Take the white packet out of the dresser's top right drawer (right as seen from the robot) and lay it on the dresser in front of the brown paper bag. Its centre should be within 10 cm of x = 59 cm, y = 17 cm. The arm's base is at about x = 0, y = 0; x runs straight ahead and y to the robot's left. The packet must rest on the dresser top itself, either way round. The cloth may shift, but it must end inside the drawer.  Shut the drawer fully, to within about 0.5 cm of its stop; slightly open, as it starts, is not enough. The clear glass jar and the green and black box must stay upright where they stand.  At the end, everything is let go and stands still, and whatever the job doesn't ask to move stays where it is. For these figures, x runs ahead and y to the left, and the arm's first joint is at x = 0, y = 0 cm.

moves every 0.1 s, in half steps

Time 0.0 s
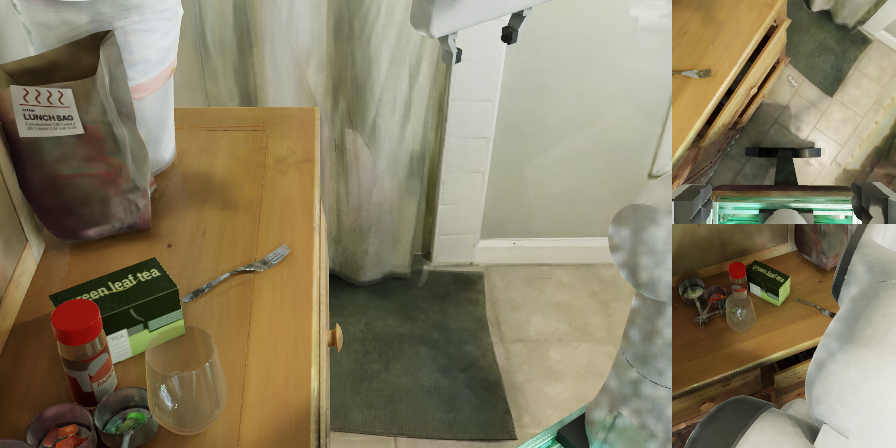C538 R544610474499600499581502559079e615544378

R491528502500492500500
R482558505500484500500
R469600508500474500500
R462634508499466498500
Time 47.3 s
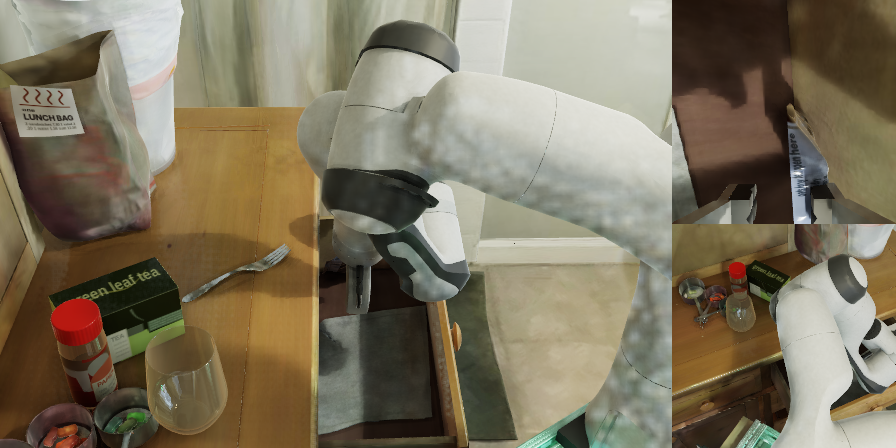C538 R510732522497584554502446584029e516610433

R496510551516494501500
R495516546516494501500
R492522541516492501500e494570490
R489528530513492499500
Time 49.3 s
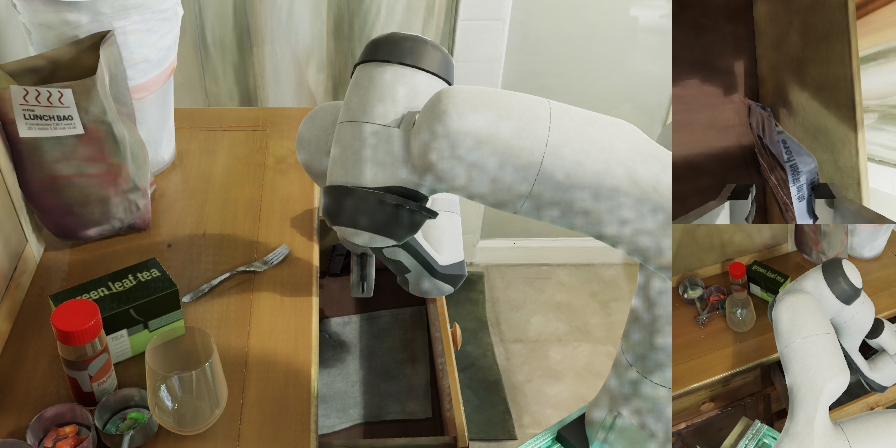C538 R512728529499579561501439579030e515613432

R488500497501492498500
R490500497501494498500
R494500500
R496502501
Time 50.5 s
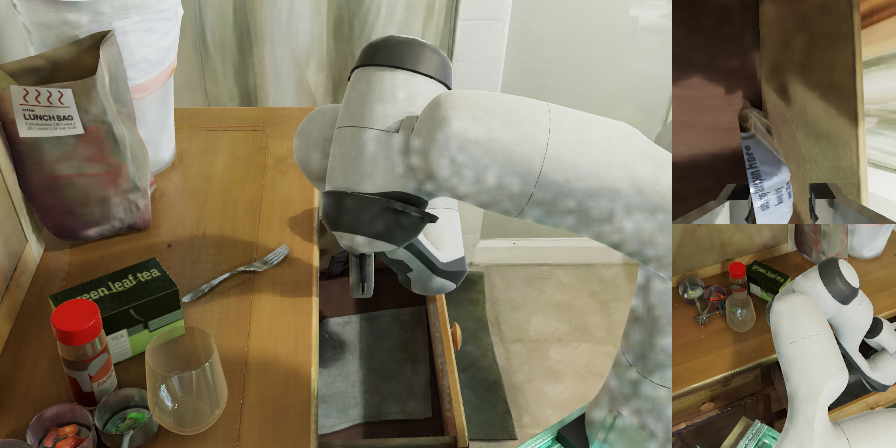C538 R511728529499579561498439579030e515613430

hold
hold
hold
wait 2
R500510494496500501508
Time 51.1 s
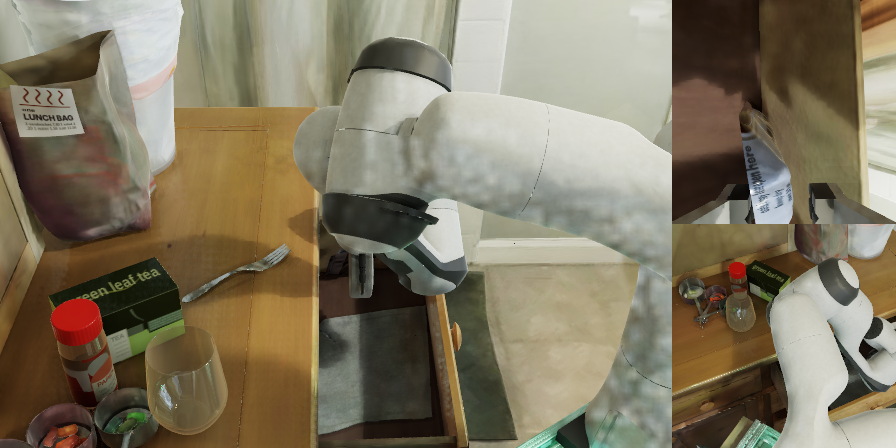C538 R511728529498579561498439579032e515614431

R502520486490500499508
R499530487485500500507
R498536491483502501500
R494538498482502503500
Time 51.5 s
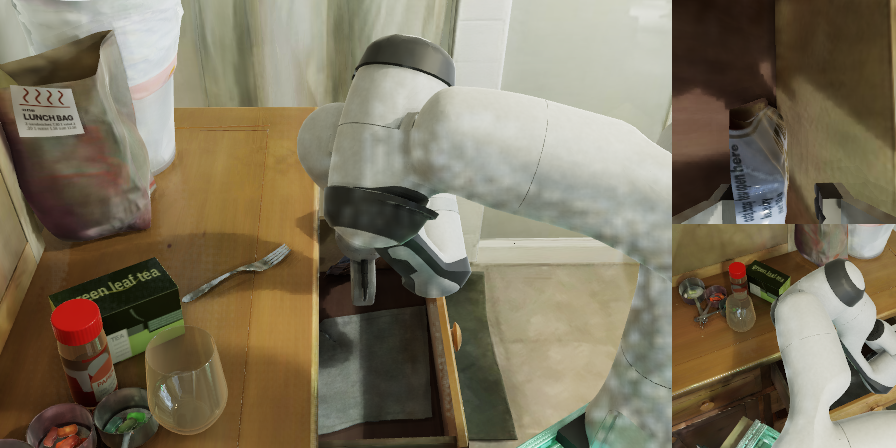C538 R511732527498582558497442582037e515614433

R489536501482502505500
R489520503486504504500
R487506501491504502500
R488496499494502500500
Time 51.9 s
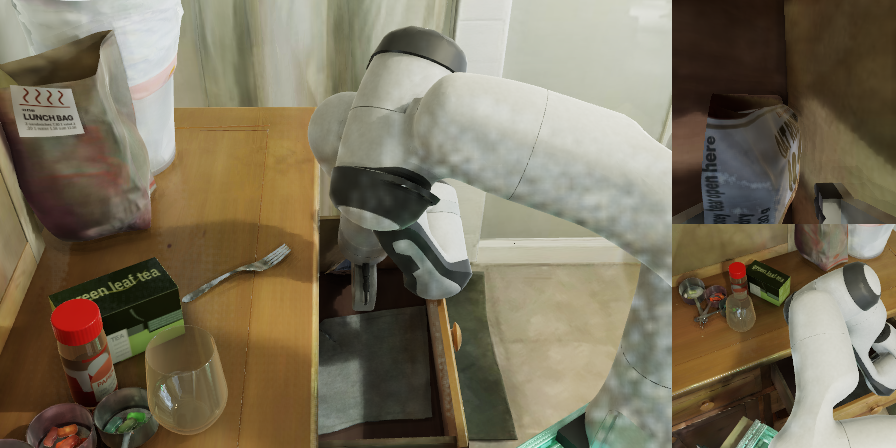C538 R511737528496585553499447585037e518615440

R487492494
R490492493
R491490493
R493490496
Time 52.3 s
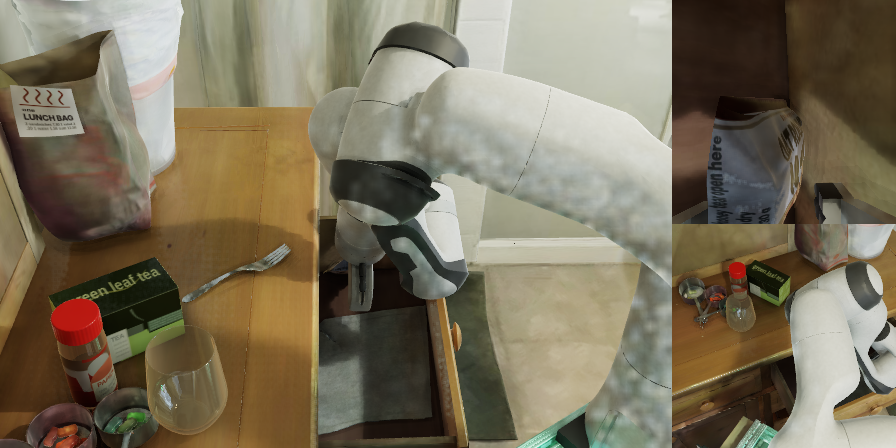C538 R510737528496586551499448586037e519614441

R497490497
R502494499
R507498498
R507502496
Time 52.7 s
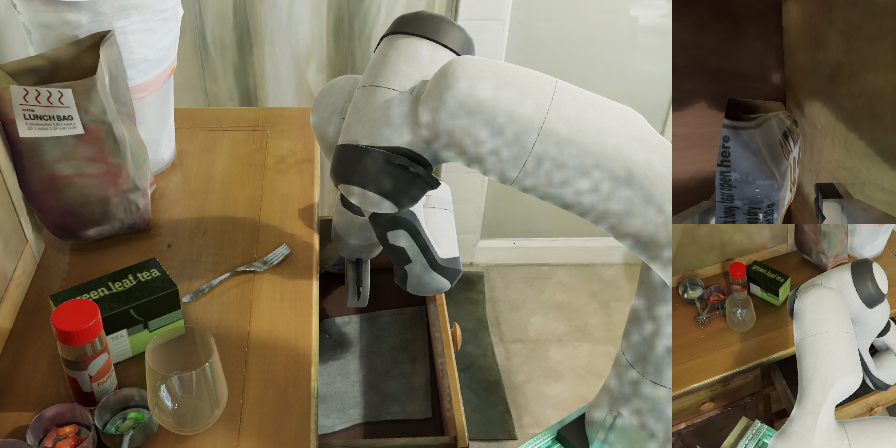C538 R509736528496586551499449586037e519611443

R508502494
R505502495
R503500497
hold
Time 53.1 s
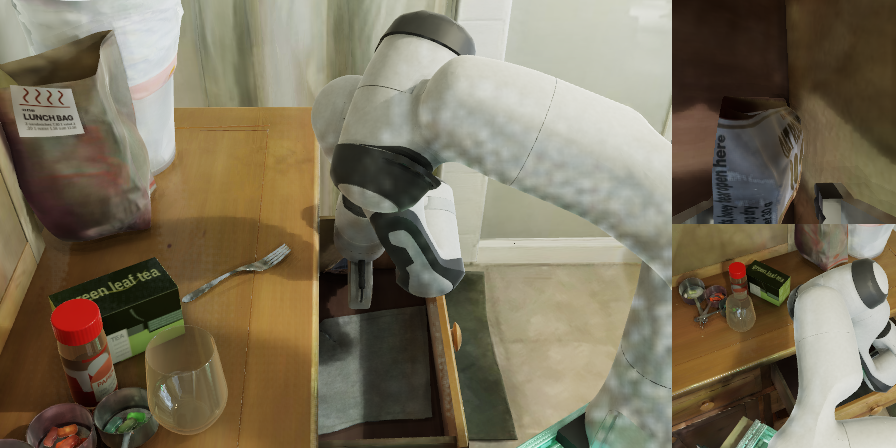C538 R510736528497586550499450586037e519611443

hold
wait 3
R498498499502500501495
R500498500502500501495
R499498502502500501495
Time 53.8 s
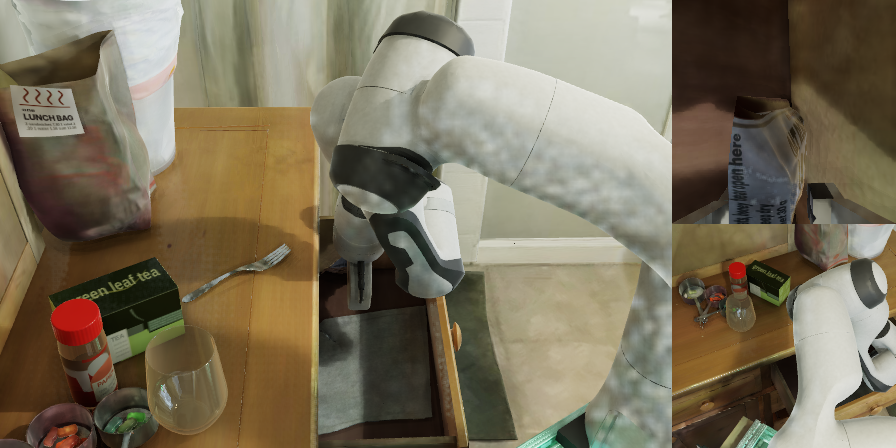C538 R510736527497586550498450586028e519611442

R501498504502502501494
R501498504502502501495
R501500502502502501494
R499500502502502501494
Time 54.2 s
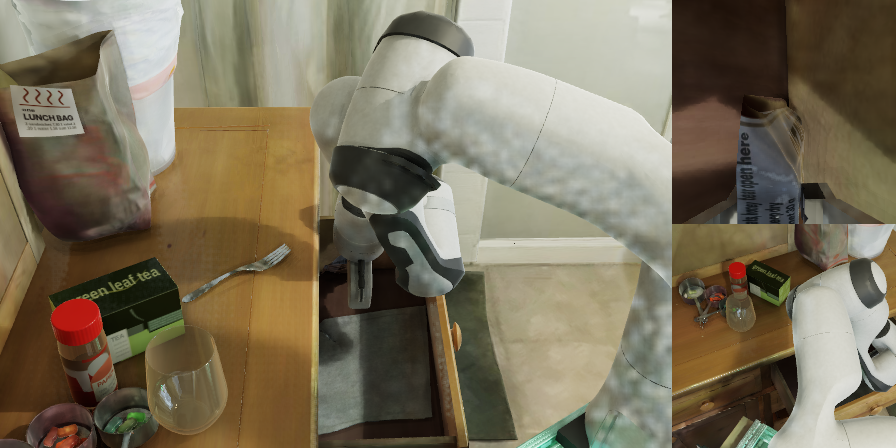C538 R510736528497586551498449586020e519611442

R500502500499502502494
R500504500499500502494
R500504500500500500495
R500504500500500500495
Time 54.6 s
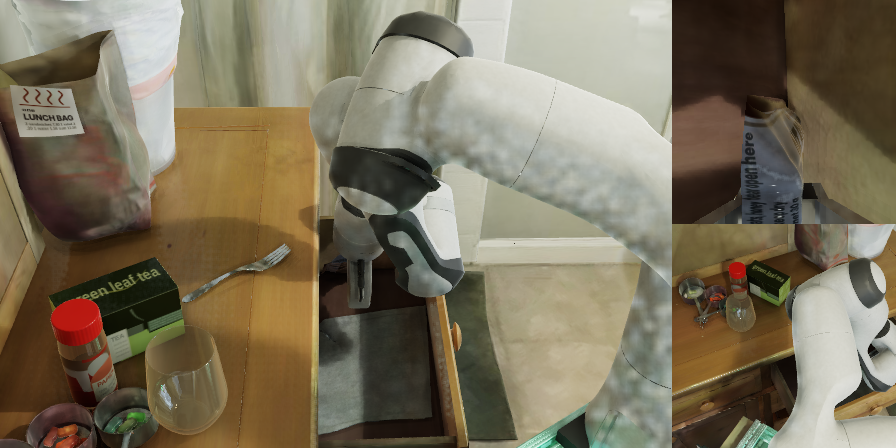C538 R510735528497586551499449586014e519611442

R500504500500500500495
R500504500500500500507
R500504500
R500504500
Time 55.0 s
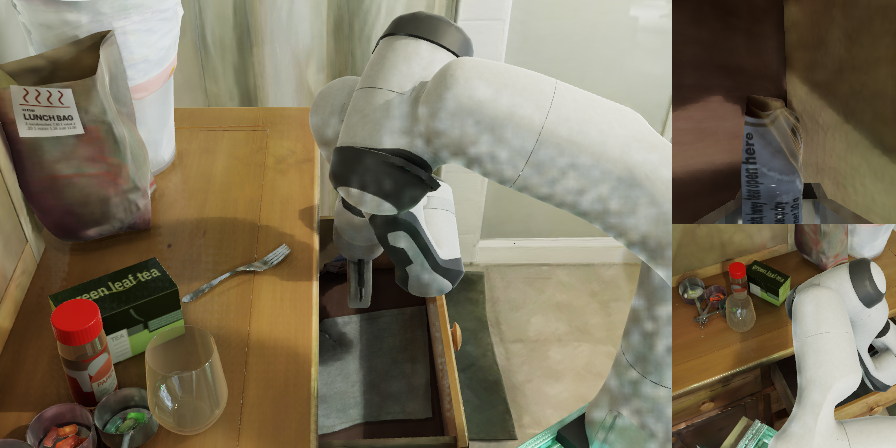C538 R510735528497586551499449586013e519611441

R500504500
R501504498
R501504498
R501504498
R501504498
R501504498
R501504498
R501504498
R501504498
R500504500
R500504500
R510482488
R521458477
R533430464
R540406455
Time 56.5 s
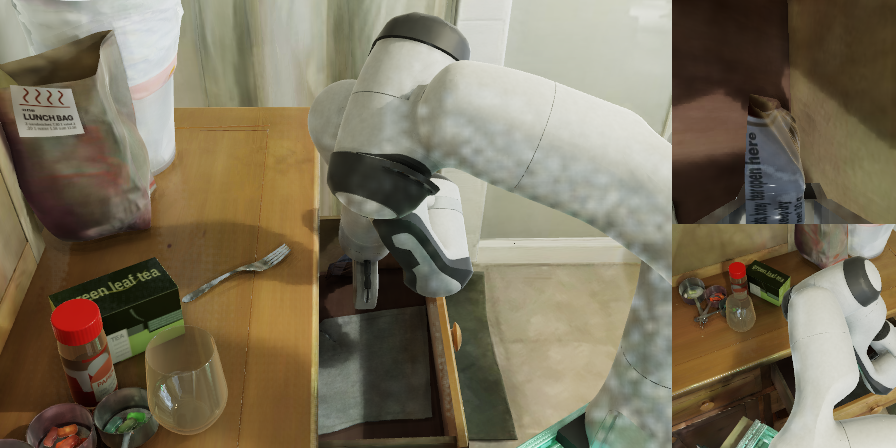C538 R513733525496586551498448586013e518609439

R541380451
R539366449500500500500
R533350451500494500500
R526340451501488498500e533344451
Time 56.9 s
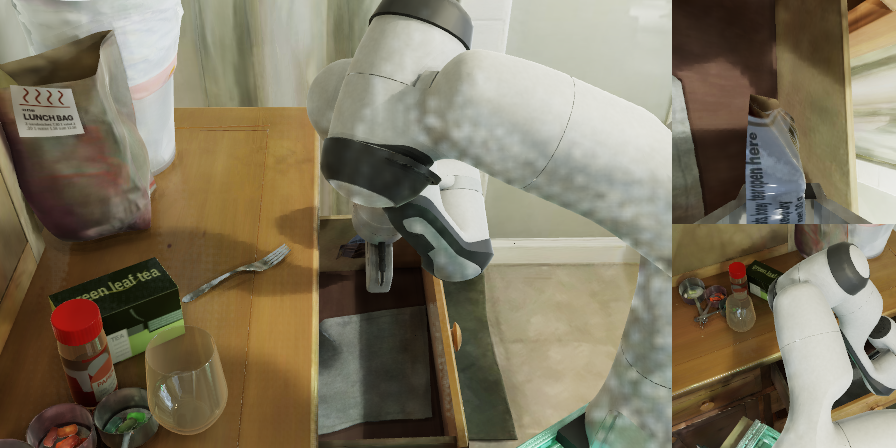C538 R517717520495584554497446584013e517599430

R521332454502482499500
R517328455503478497500
R517328455503476497500
R517330455501476496500
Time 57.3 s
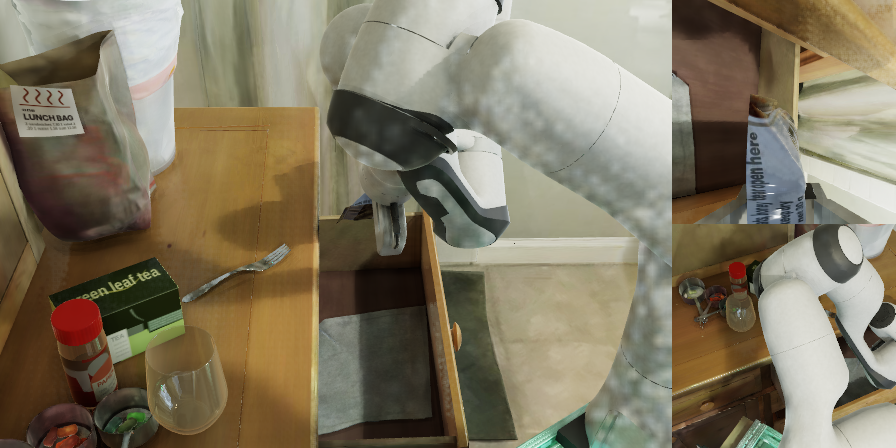C538 R518694517491581558489441580013e521582421

R511336453501474498500e604328455
R507342452501472498500
R476366452502470499500
R449390452502466499500
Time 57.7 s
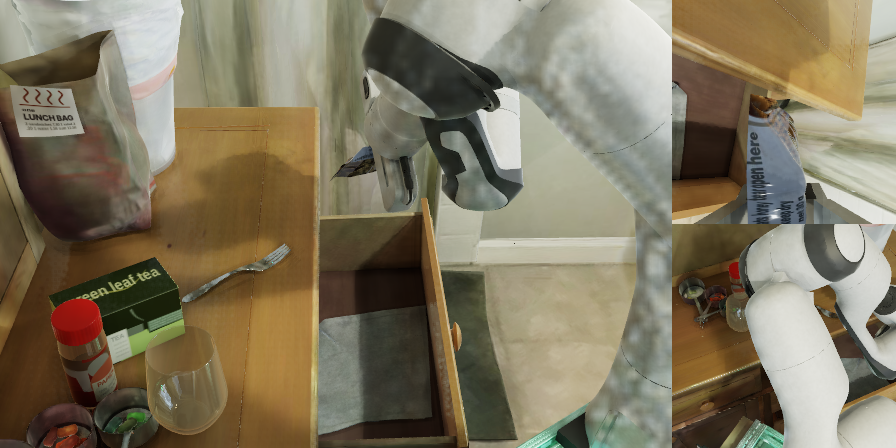C538 R515671514481577561479436574013e530565413

R419436456502466499500
R402468466505466497500
R394492478505468497500e505494504
R386502491509468498500e490510512
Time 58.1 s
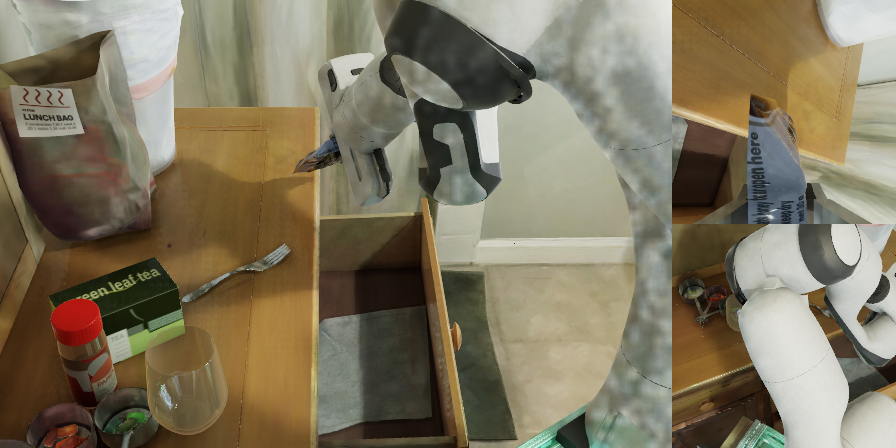C538 R500665507470575559469434568012e534561408

R382506500511468499500
R380508505513470499500
R391518511512472501500
R402528516510474501500
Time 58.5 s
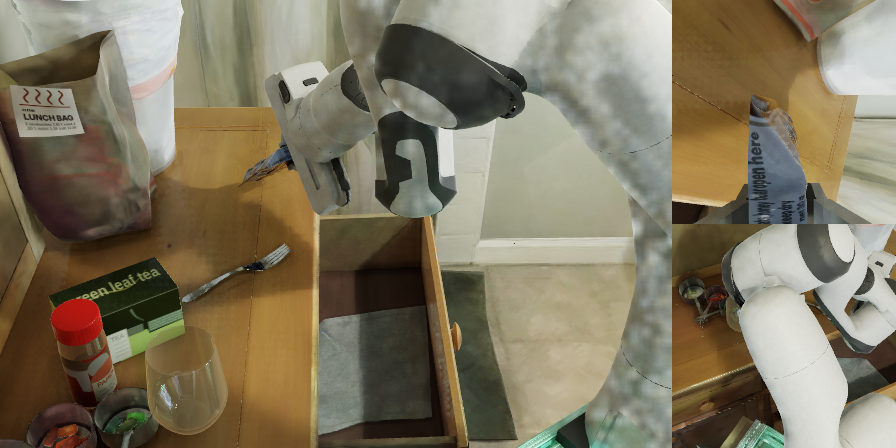C538 R482667504461572558461430560012e530565408

R434540519509482498500e460552530
R460546522507488498500
R481532524507492498500
R490516522504494499500
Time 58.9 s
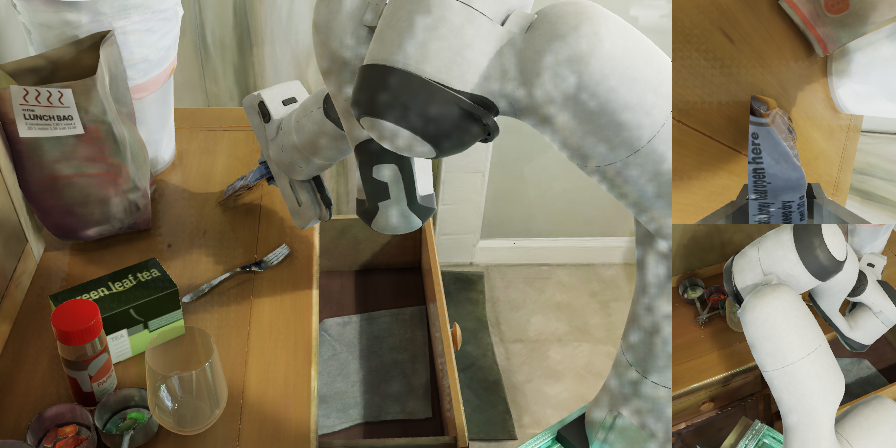C538 R476673504458571557458429557012e525572409

R494502521504494499500
R495496517
R496496515
R496496513
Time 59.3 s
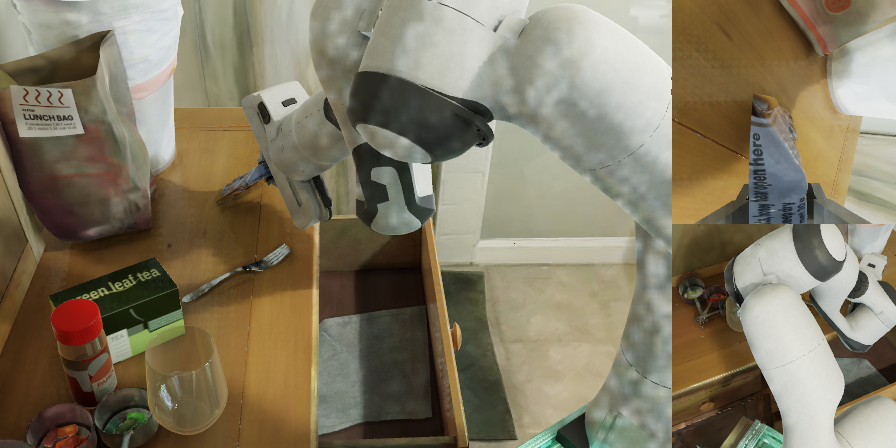C538 R475673505457570557458429556012e524574410

R497496512
R498496508
R499498504
hold
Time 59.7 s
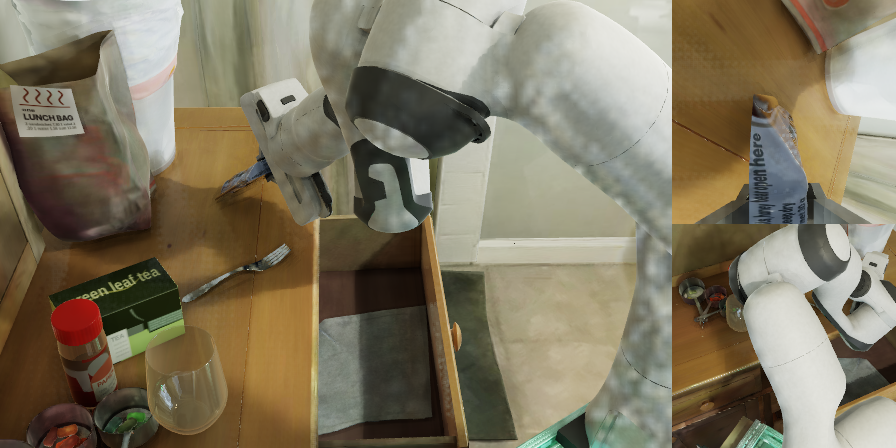C538 R475673507457570557457428554012e524574412

R501498496
R502496494
R502496494
R501496496
R503498497
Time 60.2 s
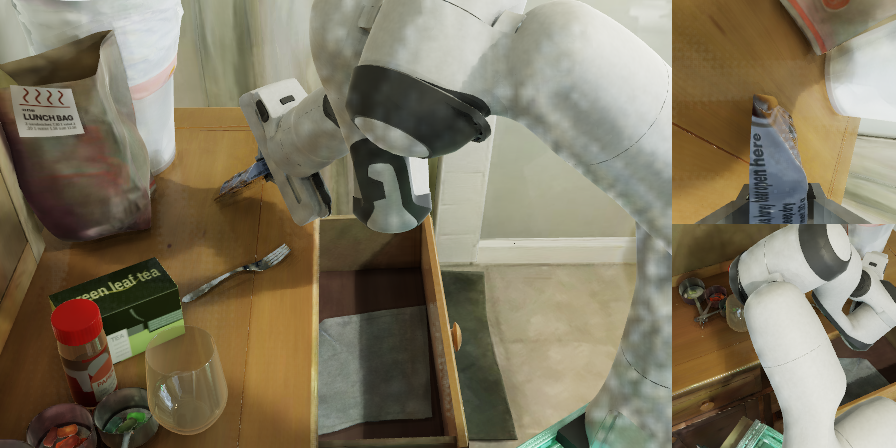C538 R475673507457570557457428554012e524574412

R503498497
R504498499
R504498499
R504500499
R504500499
R504500499
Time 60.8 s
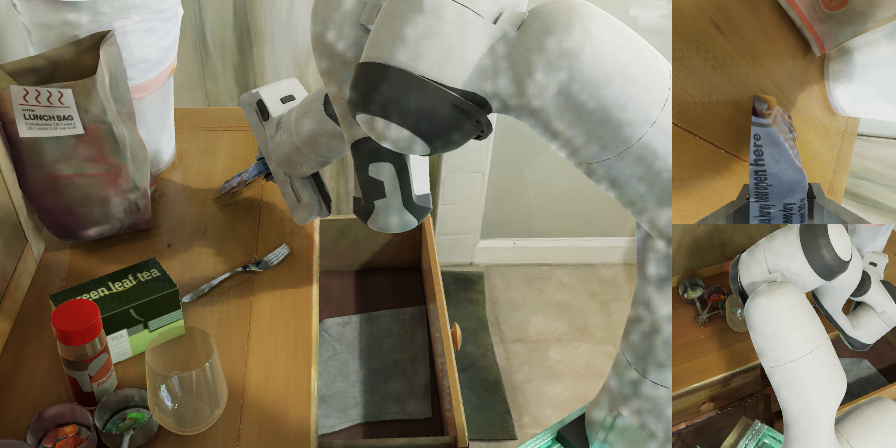C538 R475673507457570557457428555012e524573412

hold
hold
hold
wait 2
R500500500500500500540
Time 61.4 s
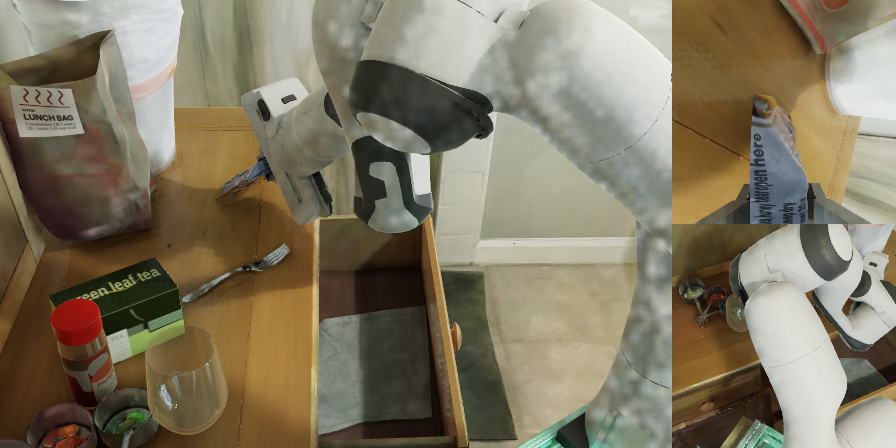C538 R475673507457570557457429555019e525573412

R498500499500500500540
R498500499500500500528
R498500499500500500507
hold
